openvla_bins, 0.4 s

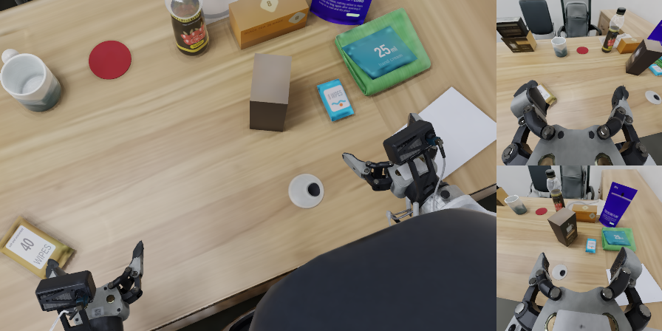R 207 -51 866, -49 -71 52, 86 -49 14, 120. L -233 131 817, -21 -84 50, 97 -22 3, 120. Camera 1039, 0 -27 -96

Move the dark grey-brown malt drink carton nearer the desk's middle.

106 109 127 95 142 92 255 128 128 128 128 128 128 255
